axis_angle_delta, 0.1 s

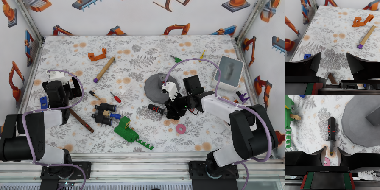R 254 -138 36, 20 64 -74, 86 -47 -17, 39. L 367 351 72, 90 21 -38, 23 -97 1, 92. Camera -177 -3 948, 50 -1 -87, 0 -100 1

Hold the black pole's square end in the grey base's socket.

right position: 0.0 0.4 -1.5; rotation: -0.67 -0.75 0.00 1.6; gripper: 4.0
left position: 0.0 0.0 0.0
